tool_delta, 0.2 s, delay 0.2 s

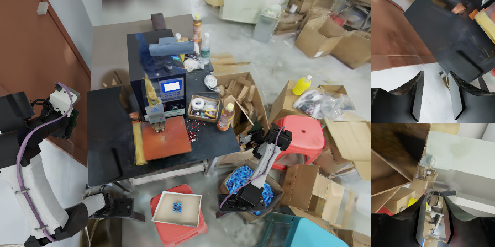R 440 1074 612, -27 23 94, -16 -97 19, 26. L -395 544 328, 5 62 78, 85 38 -36, 39. Camera 951, -1 87 50, 100 1 0

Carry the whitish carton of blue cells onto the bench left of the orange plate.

R530612433515510528510 L451601576497456485501
